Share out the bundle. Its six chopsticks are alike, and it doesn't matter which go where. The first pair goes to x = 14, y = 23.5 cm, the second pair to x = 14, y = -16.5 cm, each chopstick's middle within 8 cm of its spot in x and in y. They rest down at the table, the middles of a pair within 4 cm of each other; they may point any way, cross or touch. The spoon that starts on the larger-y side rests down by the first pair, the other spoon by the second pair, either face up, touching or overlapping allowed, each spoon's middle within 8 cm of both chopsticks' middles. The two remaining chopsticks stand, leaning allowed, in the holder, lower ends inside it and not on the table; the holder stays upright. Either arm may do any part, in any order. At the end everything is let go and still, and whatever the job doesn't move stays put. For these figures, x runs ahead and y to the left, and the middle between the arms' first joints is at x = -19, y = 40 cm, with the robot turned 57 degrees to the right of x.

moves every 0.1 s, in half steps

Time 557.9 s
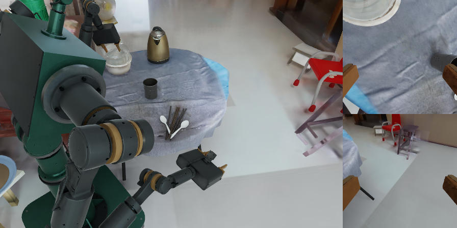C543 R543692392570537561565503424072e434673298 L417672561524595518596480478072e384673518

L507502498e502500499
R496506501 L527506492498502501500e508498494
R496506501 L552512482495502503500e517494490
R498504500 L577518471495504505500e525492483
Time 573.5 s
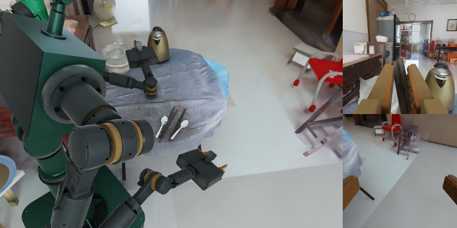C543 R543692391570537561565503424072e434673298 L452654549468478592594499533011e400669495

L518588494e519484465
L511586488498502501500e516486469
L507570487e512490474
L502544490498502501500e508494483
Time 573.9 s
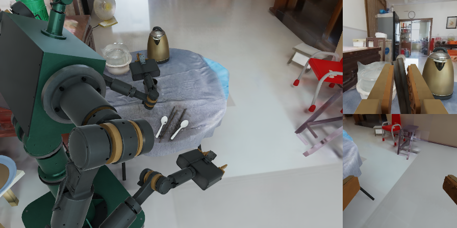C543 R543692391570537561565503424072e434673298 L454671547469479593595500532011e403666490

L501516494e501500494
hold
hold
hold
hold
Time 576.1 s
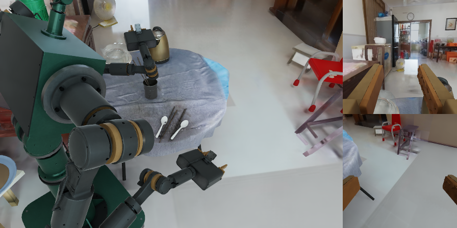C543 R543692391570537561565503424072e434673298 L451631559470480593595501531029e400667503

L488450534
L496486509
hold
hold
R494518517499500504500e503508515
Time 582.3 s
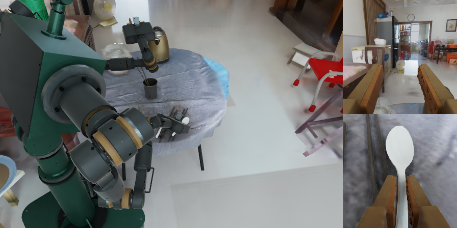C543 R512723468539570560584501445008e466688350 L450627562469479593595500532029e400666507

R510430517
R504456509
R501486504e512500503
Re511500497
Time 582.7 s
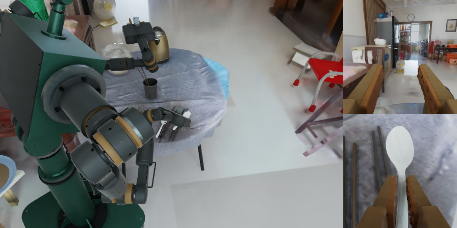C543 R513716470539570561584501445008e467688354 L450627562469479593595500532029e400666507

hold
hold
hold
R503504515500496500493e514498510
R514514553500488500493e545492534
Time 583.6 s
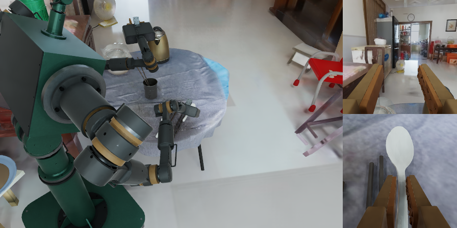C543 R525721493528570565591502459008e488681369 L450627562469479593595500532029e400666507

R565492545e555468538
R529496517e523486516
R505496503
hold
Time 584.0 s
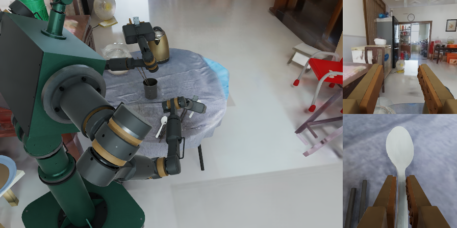C543 R531720497528570566591501459008e495677374 L450627562469479593595500532029e400666507

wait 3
R500512500
R500524500498498500494
R500528498
R502524500
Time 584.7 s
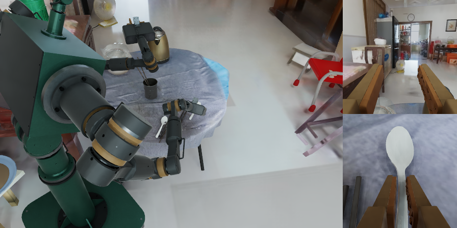C543 R532724497528570565592501460008e495677373 L450627562469479593595500532029e400666507

R502518500
R500510500500500500516e511498497
R498502500500500500516e512498495
R500500498500500498510
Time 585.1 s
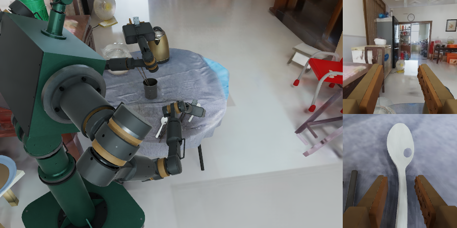C543 R531727496528571565592501460023e495677373 L450627562469479593595500532029e400666507

hold
hold
hold
R500460500500500500513
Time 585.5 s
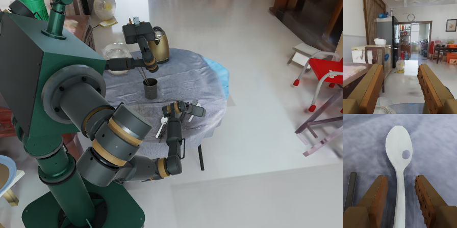C543 R531725496528571565592501460026e496677373 L450627562469479593595500532029e400666507

R500422500500500500513
R501444504502498500507
R501484502
hold
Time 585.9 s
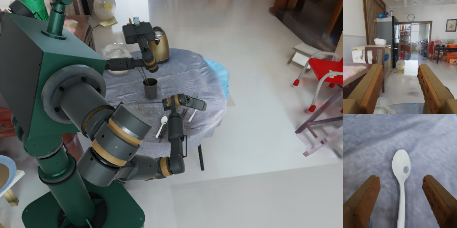C543 R531716497527570566592501461036e498676373 L450627562469479593595500532029e400666507

hold
hold
R477502484493500502500e510500492
R419516442479496509500e534498471
R373538395466492514500e548498454
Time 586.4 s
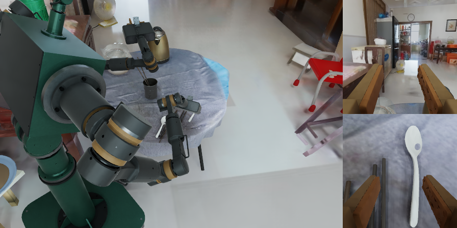C543 R520719488522578558593502462036e502676370 L450627562469479593595500532029e400666507

R394544394469492509500e541498458
R454522450487494503500e519500480
R493506488
hold
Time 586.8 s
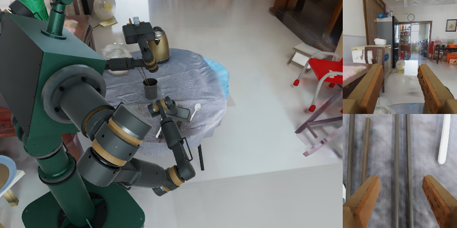C543 R509724478518584551594501465036e506676365 L450627562469479593595500532029e400666507

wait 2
R500502500
R502504500
R502506500
R500506500e467514500
R500506500e461518499
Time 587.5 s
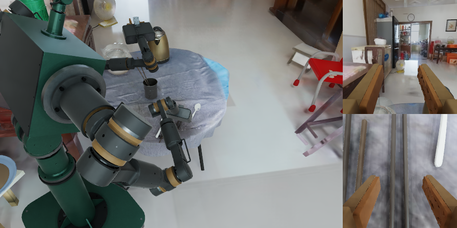C543 R510724478518584551594501465036e503677365 L450627562469479593595500532029e400666507

R494508499
R498508500
R500506500
R500506500e481506502
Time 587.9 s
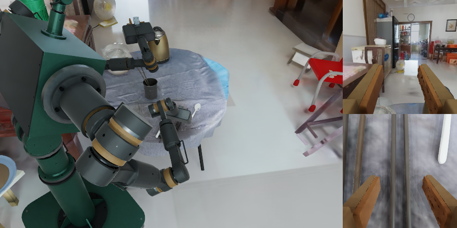C543 R510726478518584551594501465036e501679365 L450627562469479593595500532029e400666507

R502506500e479508501
R498508500
R500506500
R498504500
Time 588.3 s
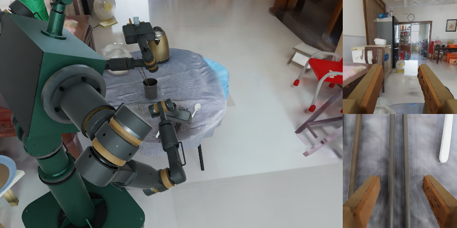C543 R510727478518584551594501465036e498680365 L450627562469479593595500532029e400666507

R500504500
hold
R500502500
R498502500
R498504500
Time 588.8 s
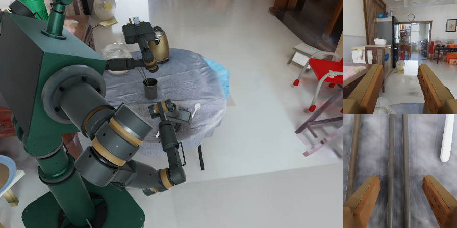C543 R510728478518584551594501465036e498680365 L450627562469479593595500532029e400666507

Re489504503
R500504500e489504503
R500504500
R500504500
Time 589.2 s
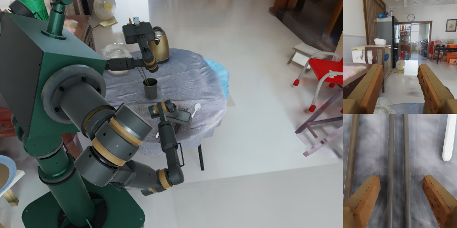C543 R510728478518584551594501465036e497680365 L450627562469479593595500532029e400666507

hold
R500502500
R500500500
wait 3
R500502500
hold
R500500500500500500472
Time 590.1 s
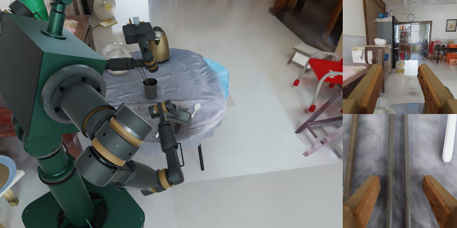C543 R511728478518584551594501465032e497680365 L450627562469479593595500532029e400666507

R500500500500500500472
R500500500500500500480
R500500500500500500492
hold
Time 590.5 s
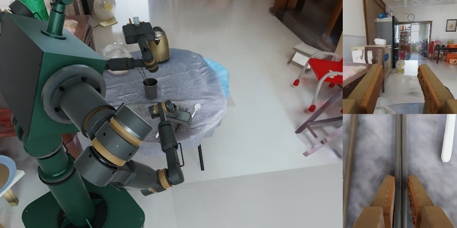C543 R511728478518584551594501465010e497680365 L450627562469479593595500532029e400666507

hold
hold
R500458500
R500416500
R501440504
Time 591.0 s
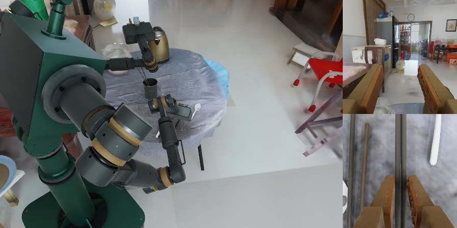C543 R510719478518584551594501465010e498679366 L450627562469479593595500532029e400666507

R501482504
hold
hold
R506500508e499498506
R526496529502504499500e492494525
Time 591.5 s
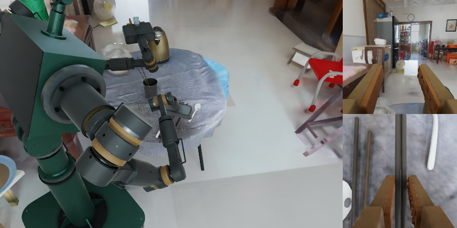C543 R512719479518584551593501464010e498678368 L450627562469479593595500532029e400666507

R545492552503508497500e485486546
R554492566503510497500e478478565
R550494574502508499500e472472574
R538502571501506502500e467468576
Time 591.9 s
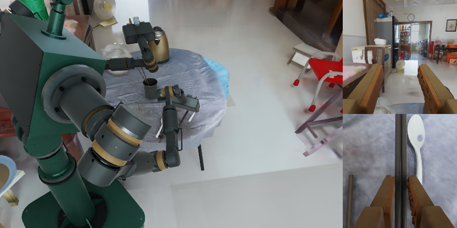C543 R523718493523583551591500459010e493674381 L450627562469479593595500532029e400666507

R520510564499504504500e466466572
R500516553e469466562
R488514540497498503500e474472547
R488510524e482480531
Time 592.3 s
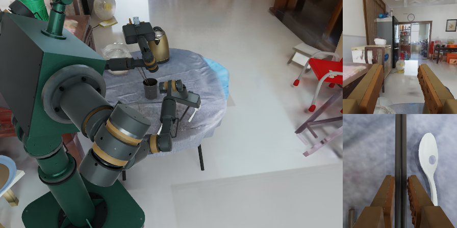C543 R523721503521584549591501458010e488668392 L450627562469479593595500532029e400666507

R495502511e493492513
hold
hold
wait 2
R500512500
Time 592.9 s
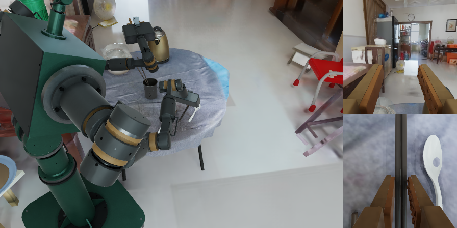C543 R523722503521584549591502459010e487667393 L450627562469479593595500532029e400666507

R500524500
R498528500
R498526500498500500500
R499522498e515496497
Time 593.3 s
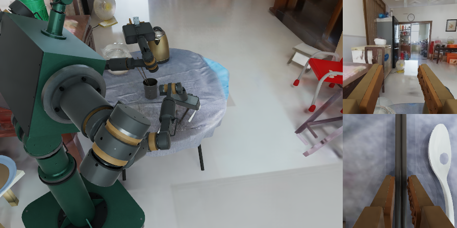C543 R522727504521585549591502459010e487667393 L450627562469479593595500532029e400666507

R500512498498500500513e517498496
R504504499499500498513
R501498502500500498507
hold
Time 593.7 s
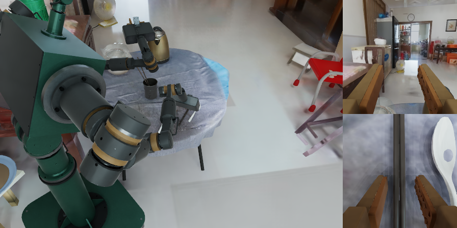C543 R523728503522585549591500459023e488667393 L450627562469479593595500532029e400666507

hold
hold
R500460500
R500418500
R501442502
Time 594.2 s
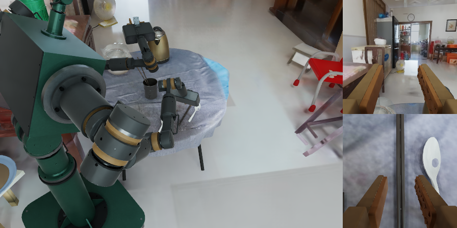C543 R523718504522584549591500459023e489667393 L450627562469479593595500532029e400666507

R501484502
hold
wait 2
R497500495e499504494
R485504484500498500500e496516481
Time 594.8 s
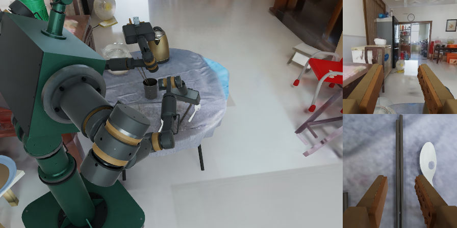C543 R522717503522584549591500459023e489668392 L450627562469479593595500532029e400666507

R473510469500496498500e492530465
R457516455501494496500e486542447
R442518443500492498500e480548436
R428516431500492498500e477548426
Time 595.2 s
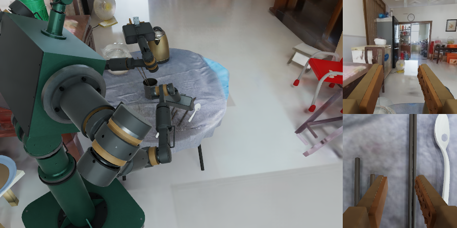C543 R512720493521584551593499463023e486676381 L450627562469479593595500532029e400666507

R415514424500492498500e472548419
R408512422500490502500e470542419
R411506425501490504500e471536423
R420502431501490502500e474528430
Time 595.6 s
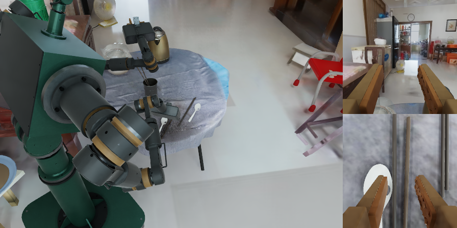C543 R494721477517583553595499470023e481684366 L450627562469479593595500532029e400666507

R437502446501492502500e478520445
R461500466e485510468
R485500486e495504488
hold
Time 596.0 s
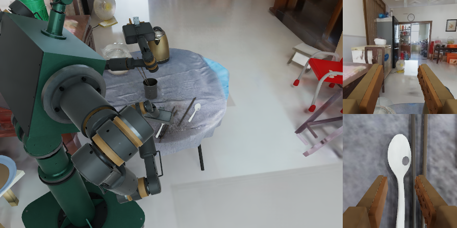C543 R487721472515583553596501472023e478686359 L450627562469479593595500532029e400666507

hold
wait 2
R499512496
R498522493500498502500
R498526491500496502500e535500484
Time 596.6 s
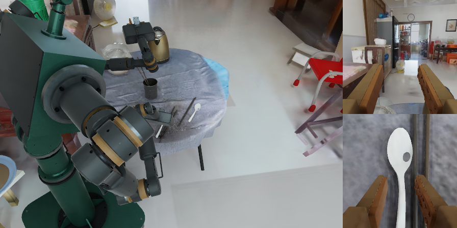C543 R486724470513583553596502473023e479686358 L450627562469479593595500532029e400666507

R498528489e543498484
R504522491499496498500
R501510496498498500478
R500502500500500500478
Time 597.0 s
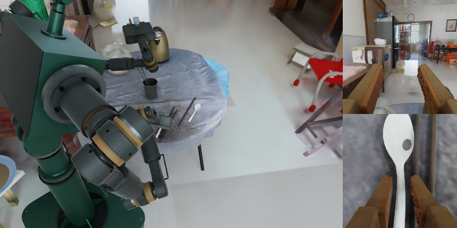C543 R486727469513584553597501475011e484686356 L450627562469479593595500532029e400666507

R500500500500500500486
R500500498500500500493
R500500500500500500493
R500500500500500500493
R505486522
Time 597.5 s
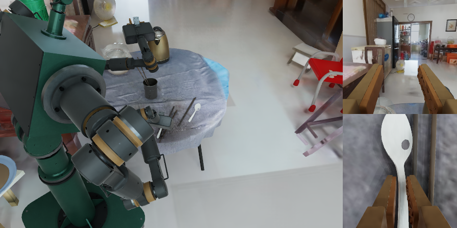C543 R486727470513584553597501475008e484686357 L450627562469479593595500532029e400666507

R511472542
R510446537e530482544
R506430520e532482537
R504454509
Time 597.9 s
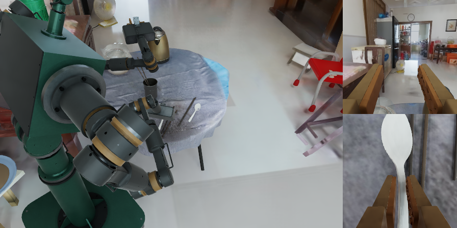C543 R488717475513584553597501475008e488683364 L450627562469479593595500532029e400666507

R501486504
hold
hold
R473504516500492500493e499496512
R410510559501474502493e495482548
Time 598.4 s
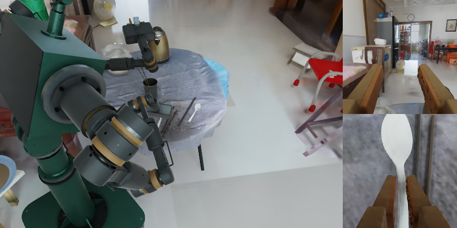C543 R483717479509584554598502480008e488681368 L450627562469479593595500532029e400666507

R343514596501456504493e487464587
R315514604502448500493e480448608
R326514590501452496493e476440607
R369512567499462494493e474444590
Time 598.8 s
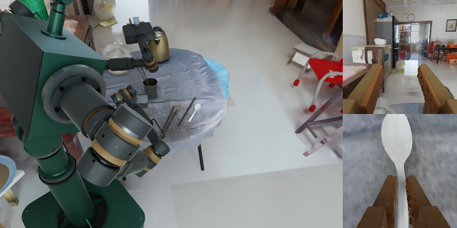C543 R447721498490584554599503515008e485672387 L450627562469479593595500532029e400666507

R424504541501478494494e483462555
R473500516500492498494e493484521
R497500503
hold
